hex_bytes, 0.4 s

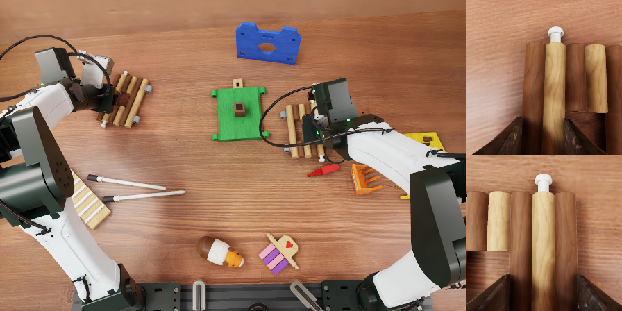R 176 762 337, -1 88 47, 100 -1 5, 46. L -344 764 437, 15 84 53, 97 -2 -25, 31. Camera 786, -4 94 33, 100 4 0

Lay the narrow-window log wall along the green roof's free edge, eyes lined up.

7F68157FE801801812FE480580A7FE8097FA802FFF
